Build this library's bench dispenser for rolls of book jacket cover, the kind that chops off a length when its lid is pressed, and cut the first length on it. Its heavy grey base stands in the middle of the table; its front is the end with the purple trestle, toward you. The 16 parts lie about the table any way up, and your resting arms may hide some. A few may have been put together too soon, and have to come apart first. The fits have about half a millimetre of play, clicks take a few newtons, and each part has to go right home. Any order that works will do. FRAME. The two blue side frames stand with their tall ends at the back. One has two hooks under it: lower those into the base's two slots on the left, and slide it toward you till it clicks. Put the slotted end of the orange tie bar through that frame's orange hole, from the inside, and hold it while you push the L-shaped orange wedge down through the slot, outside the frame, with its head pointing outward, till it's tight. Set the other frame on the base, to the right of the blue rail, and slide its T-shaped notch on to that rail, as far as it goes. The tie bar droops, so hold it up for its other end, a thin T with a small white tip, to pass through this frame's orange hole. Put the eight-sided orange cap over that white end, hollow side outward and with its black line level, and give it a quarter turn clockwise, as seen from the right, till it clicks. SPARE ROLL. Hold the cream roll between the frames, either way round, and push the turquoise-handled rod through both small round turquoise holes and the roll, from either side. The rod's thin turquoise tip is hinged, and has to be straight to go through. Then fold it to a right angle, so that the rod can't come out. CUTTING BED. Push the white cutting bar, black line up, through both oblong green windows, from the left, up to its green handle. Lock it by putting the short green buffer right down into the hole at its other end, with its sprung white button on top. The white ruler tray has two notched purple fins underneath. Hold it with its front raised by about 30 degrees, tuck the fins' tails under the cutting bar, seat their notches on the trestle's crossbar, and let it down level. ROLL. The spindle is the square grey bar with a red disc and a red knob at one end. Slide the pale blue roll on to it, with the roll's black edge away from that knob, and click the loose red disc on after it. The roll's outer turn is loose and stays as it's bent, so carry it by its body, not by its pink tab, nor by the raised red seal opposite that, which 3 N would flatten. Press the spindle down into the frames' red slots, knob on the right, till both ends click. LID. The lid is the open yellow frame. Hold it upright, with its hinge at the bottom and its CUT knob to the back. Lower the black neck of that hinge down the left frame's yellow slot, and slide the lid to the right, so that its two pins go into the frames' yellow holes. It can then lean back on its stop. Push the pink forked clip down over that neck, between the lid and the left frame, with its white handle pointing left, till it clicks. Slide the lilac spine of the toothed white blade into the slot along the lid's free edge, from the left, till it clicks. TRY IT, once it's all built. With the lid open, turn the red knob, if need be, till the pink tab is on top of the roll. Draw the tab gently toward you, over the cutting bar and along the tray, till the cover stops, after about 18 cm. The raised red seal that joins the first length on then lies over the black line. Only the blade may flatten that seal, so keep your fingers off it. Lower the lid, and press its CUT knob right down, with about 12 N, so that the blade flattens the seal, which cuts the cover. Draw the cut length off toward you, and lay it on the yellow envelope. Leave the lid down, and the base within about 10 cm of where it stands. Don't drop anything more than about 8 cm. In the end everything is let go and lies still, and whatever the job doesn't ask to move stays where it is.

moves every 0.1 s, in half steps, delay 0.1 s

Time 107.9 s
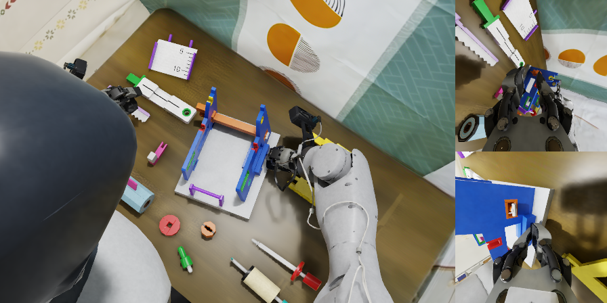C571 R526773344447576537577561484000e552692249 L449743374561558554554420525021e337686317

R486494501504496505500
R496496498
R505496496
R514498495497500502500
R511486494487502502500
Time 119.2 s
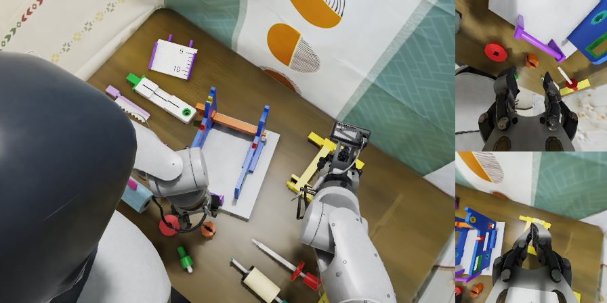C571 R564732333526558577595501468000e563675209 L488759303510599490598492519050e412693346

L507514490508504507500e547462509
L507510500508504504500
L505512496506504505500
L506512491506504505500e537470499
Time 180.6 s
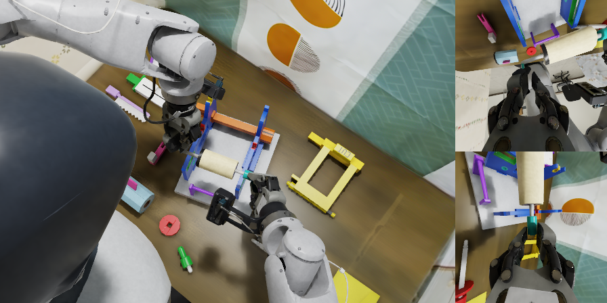C571 R518738321477560577528428564018e542702193 L479729333493592462579482442001e409643360

hold
hold
hold
hold
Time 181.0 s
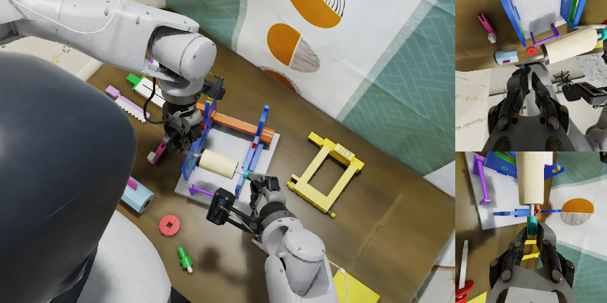C571 R518738321477560577528428564018e542702193 L479729333493592462579482442001e409644360

hold
L500510500
L502520499
L499520498
L496514501e506490498
L491504504e500480497
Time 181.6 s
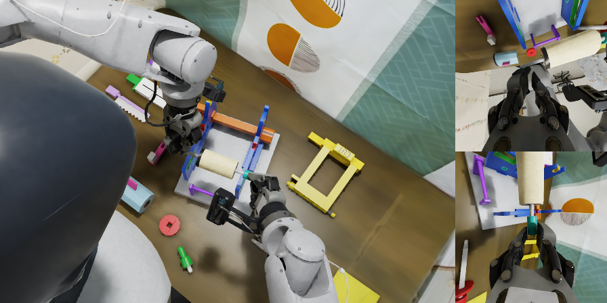C571 R518738321477560577528428564018e542702193 L479732332493592461579481442001e409644360

L486496508
L486496508
L483500508
L483504508
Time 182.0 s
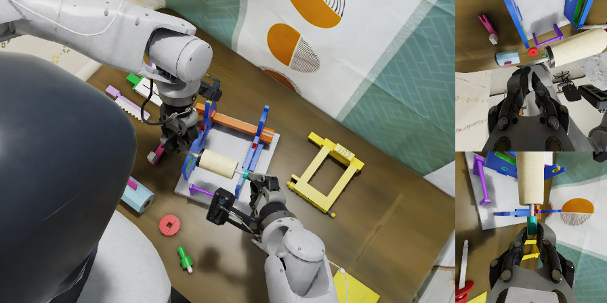C571 R518738321477560577528428564018e542702193 L477731333493592462579482442001e408641360

L483506508e493482498
L486508508e498480497
L486508508
L492506503
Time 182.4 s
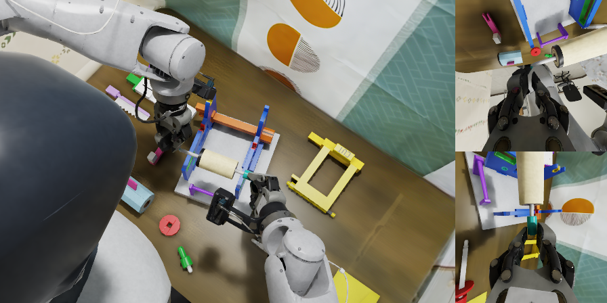C571 R518738321477560577528428564018e542702193 L474733335493592462579482442001e407639360

L494506502
L494508502
L494510502
L494512502e506490498
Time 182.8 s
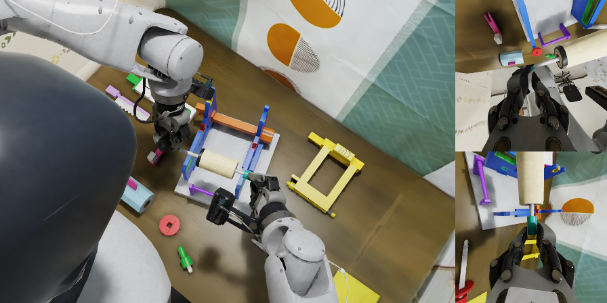C571 R518738321477560577528428564018e542702193 L473733335493592462579482442001e407639360

L497508502e506490498
L498502504
hold
hold
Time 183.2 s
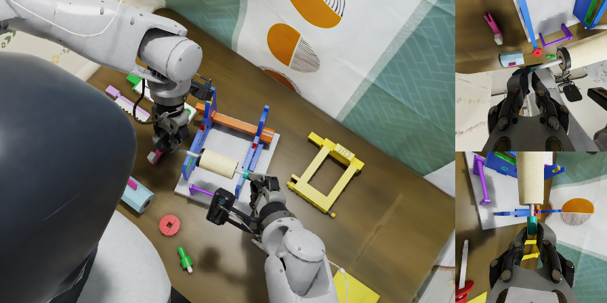C571 R518738321477560577528428564018e542702193 L473735335493592462579482442001e407638360

hold
L501484502
L501470502
L516460505500506493500
L530458507499510488500
L549466515497518480500
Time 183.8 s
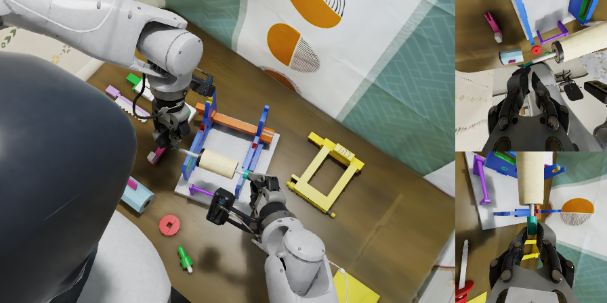C571 R518738321477560577528428564018e542702193 L475728336495592462576479439001e408636359

L563474517495524474500
L562482516495524474540
L557486509494524472540
L551490504494524472540
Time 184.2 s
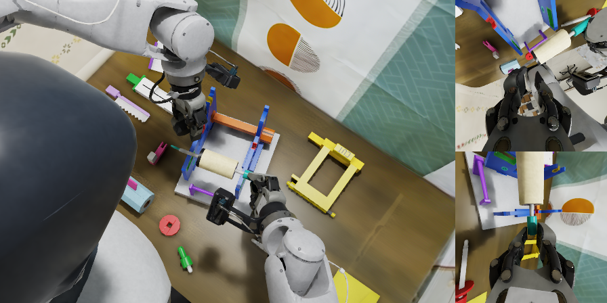C571 R518738321477560577528428564018e542702193 L487724338504591459560465428024e410636358

L547492502497524472524
L542496499497526472512
L539496495497526472500
L532500493497524472500
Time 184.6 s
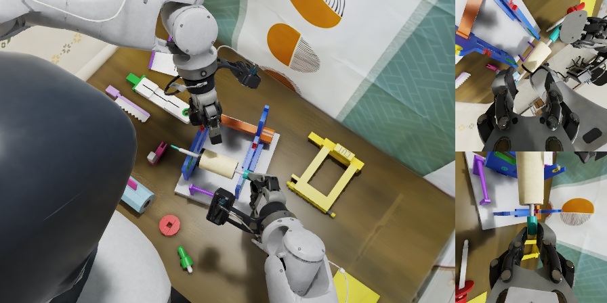C571 R518738321477560577528428564018e542702193 L497722339516587454533451419057e413640359

L528500491497524472500
L520504493498526471500
L515506494499526473500
L506512488501524474500
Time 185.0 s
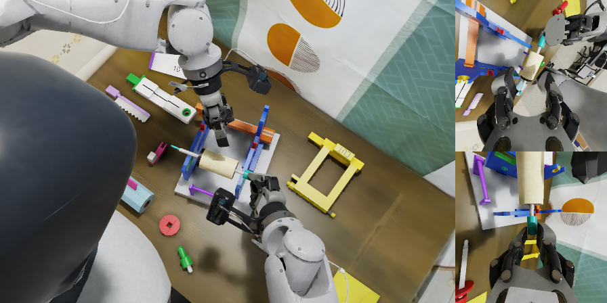C571 R518738321477560577528428564018e542702193 L501722337524583449505447416057e412643359

L502516486502524473500
L488524481502524476500
L483528480503520480500
L481526482502516486500
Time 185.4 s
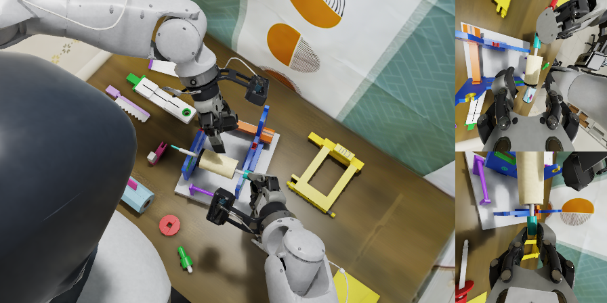C571 R518738321477560577528428564018e542702193 L501726334530579447481450415057e409646360

L485516486500510493500
L489512488501506494500
L490514490501506494500
L487514490499506496500
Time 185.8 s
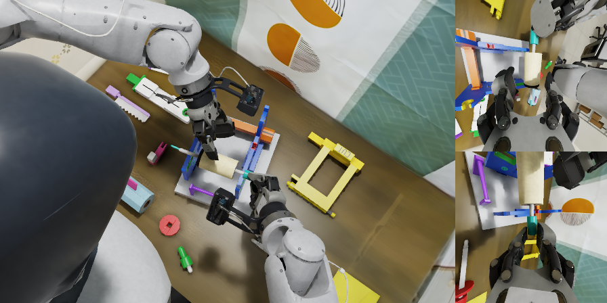C571 R518738321477560577528428564018e542702193 L498728331531578446473453416057e407648361

L490514493500504497500
L488512491502504496500
L490512490501506494500
L491510492
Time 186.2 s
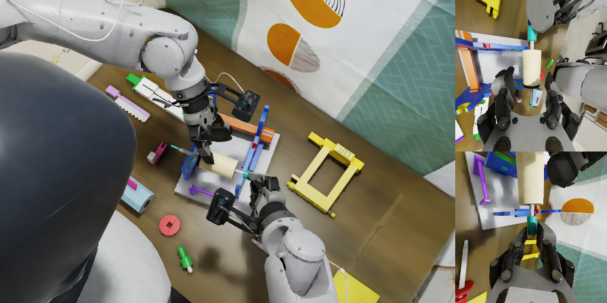C571 R518738321477560577528428564018e542702193 L497731330532578446468455417057e405649361

L494506495
L498502497
hold
hold
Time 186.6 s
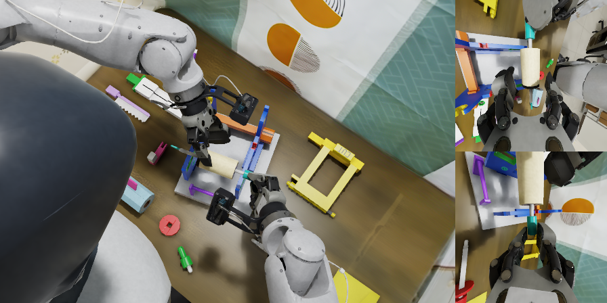C571 R518738321477560577528428564018e542702193 L496731330531578446468455417057e405650361

L503514490496500501500
L506524485
L505520486497500502500
L504516489
L506516491
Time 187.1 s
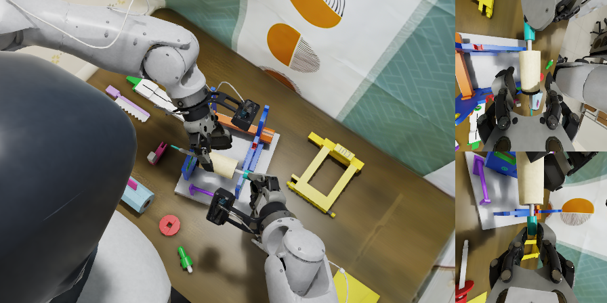C571 R518738321477560577528428564018e542702193 L497735327531577444468453418057e407652361

L504516489
L504514492
L504512492
L504512492
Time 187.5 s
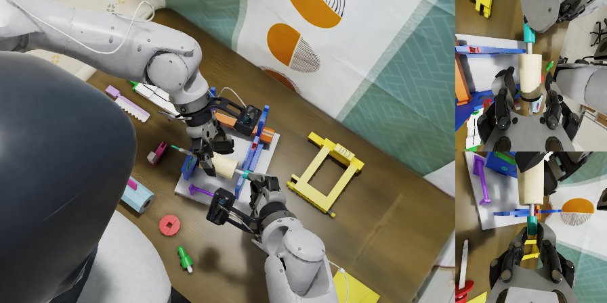C571 R518738321477560577528428564018e542702193 L498737325531577444468453418057e409653361

L504512492
L502508496
L500504500497498500460
L500502500499498498460
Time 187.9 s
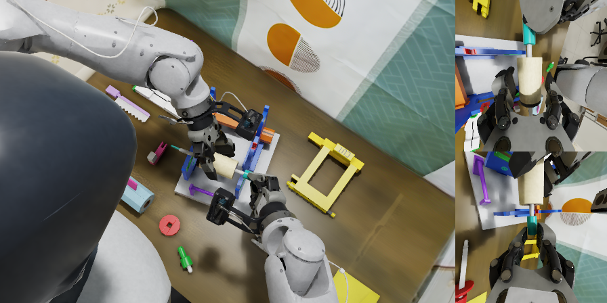C571 R518738321477560577528428564018e542702193 L499739324531577444469452418046e409654360

L500500500500500500460
L499500498500500500460
L499500498500500500460
hold
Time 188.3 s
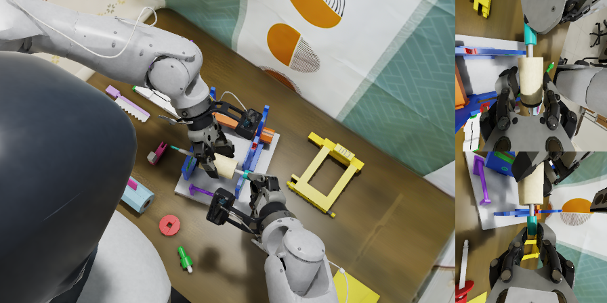C571 R518738321477560577528428564018e542701193 L499739324531576444469452418046e409654360

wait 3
R506500498
R512500496
R518500497
R519500496
R522500493e517476492
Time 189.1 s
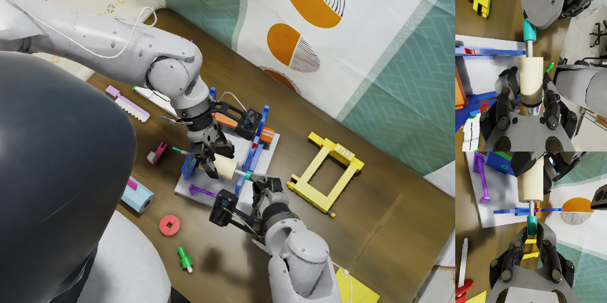C571 R520738320477560577528429564018e544699192 L499739324532576444469452418046e409654360

R527502492e518470491
R530502490
R530502490
R530502490
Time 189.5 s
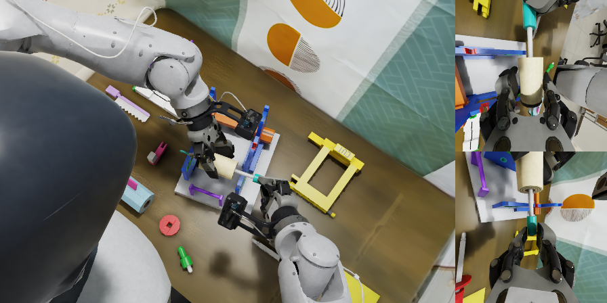C571 R525738318477559577528428564018e546695191 L499739324532576444469452418046e409654360

R530502490
R530502490
R530502490
R539504485
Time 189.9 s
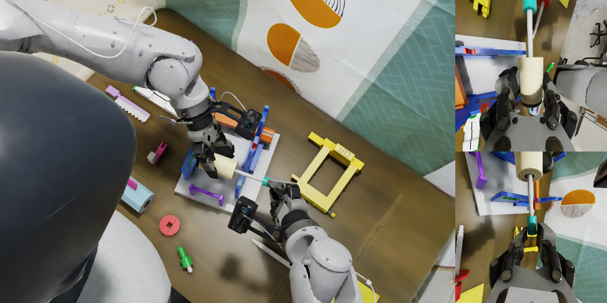C571 R530738317477559577528428564018e548690189 L499739324531576444469452418046e409654360

R548504481
R554504479
R554504479
R554506479
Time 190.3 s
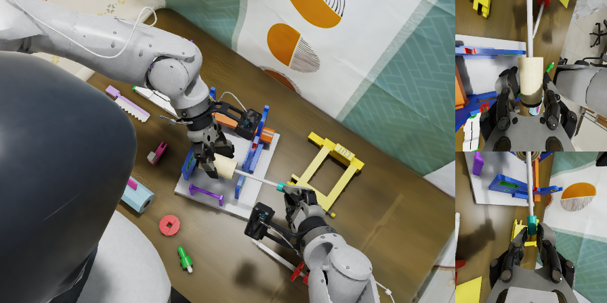C571 R539738313477559577528428563018e550684186 L499739324531576444469452418046e409654360

R554506479
R550506480
R542506483
R534504485
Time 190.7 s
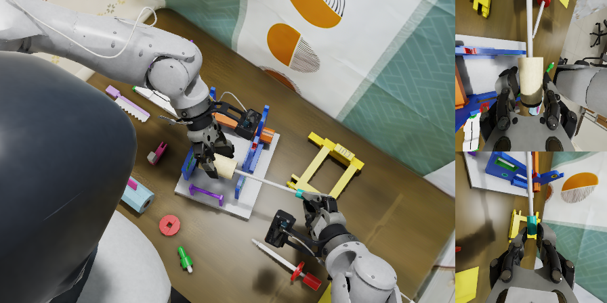C571 R548738310477559577528428563018e552678185 L499739324531576444469452418046e409654360

R520504490
R515504494
R515502494
R520502493
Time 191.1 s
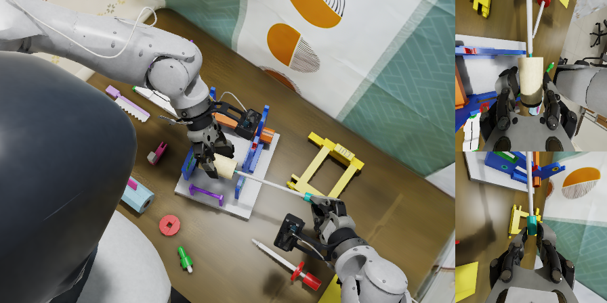C571 R551739308477559577528428564018e553676185 L499739324531576444469452418046e409654360

R517502492
R515502494
R515502494
R514502495
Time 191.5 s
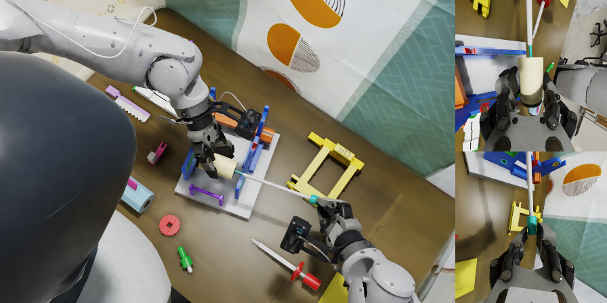C571 R554739307477560577528428564018e553674185 L499739324531576444469452418046e409654360

R508502497
R503500498
hold
hold
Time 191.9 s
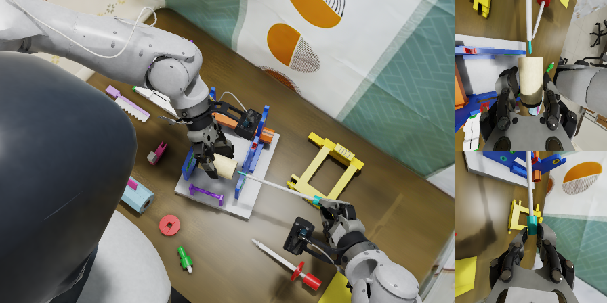C571 R555739307478560577528428564018e553675185 L499739324531576444469452418046e409654360

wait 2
R521518504503504500490 L502514509504500499490
R543534507506508501490 L503530518510500497490
R545552506506508501490 L500532517516500495490
R539560505506504498490 L500526513520500493490
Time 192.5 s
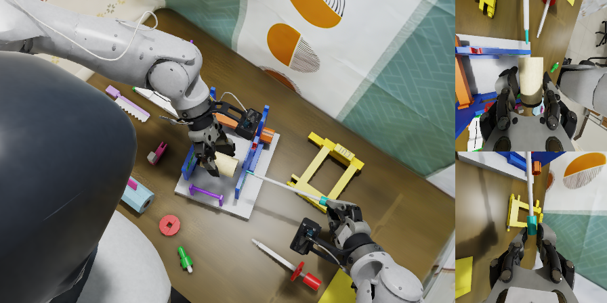C571 R562745308480558579530426561018e552680186 L499743327534580450468459414046e409655360

R534564505506502498490 L499518508520502493490
R521566504 L499514508521502492490
R506572505501500502490 L499512508523500490490
R498572504498498501490 L496512505523500490490
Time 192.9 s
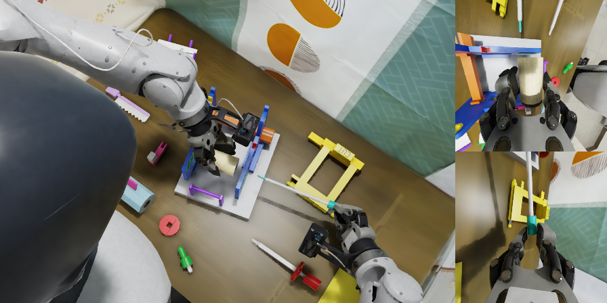C571 R566758308481556581529424559018e549690190 L500747329539584463466476409046e408654361

R488566507498496501490 L498516507527502489490
R477560510 L499520508530502487490
R476536511 L500536503523502490490
R476514508498498501490 L497552500514502495490
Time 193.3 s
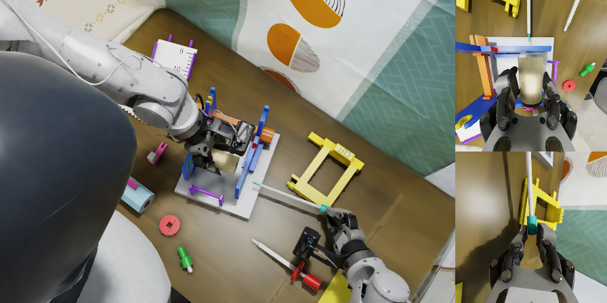C571 R563770309479556580528425560018e546697193 L500751332547586480464497407046e407654361

R488502507 L496562495507500500490
R492502503 L498558497
R497502502 L502548496
L502532499
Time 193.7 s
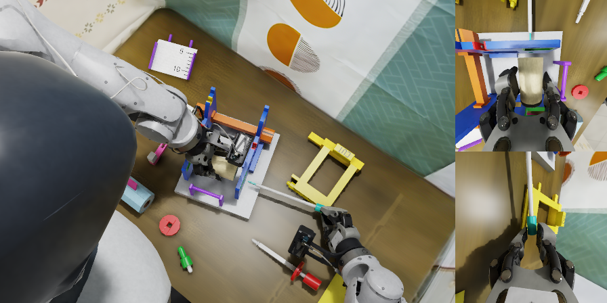C571 R562770310479556580528425560018e546698194 L501762331547586482464500407046e410659360

L502526499
L503524500
L500522500
L499518498
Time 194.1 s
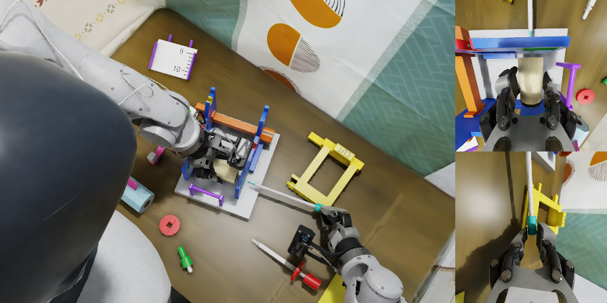C571 R562770310479557580527425560018e546698194 L501767331547587482464500407046e412662359

L502518499
L502512499
L502510499
L502512499
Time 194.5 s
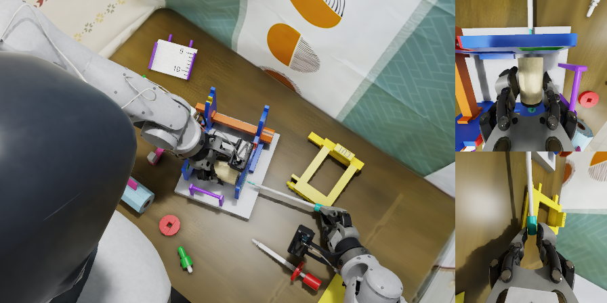C571 R562770310479557580527425560018e546698194 L502769331547587483464500407046e413664358

L500516497e500516497
L499510498
hold
hold
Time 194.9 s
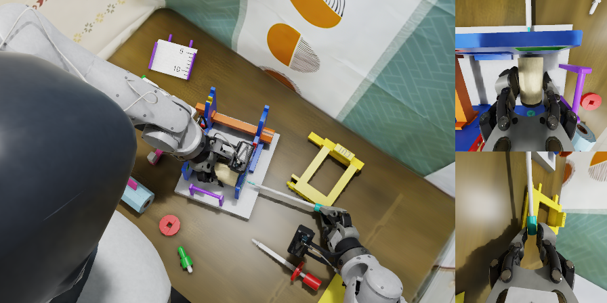C571 R562770310479557580527425560018e546698194 L502771330547587482464500407046e413666358

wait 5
R496500501 L502502499
R491500502 L505502496499500498490
R487498502 L505502496
R485500504
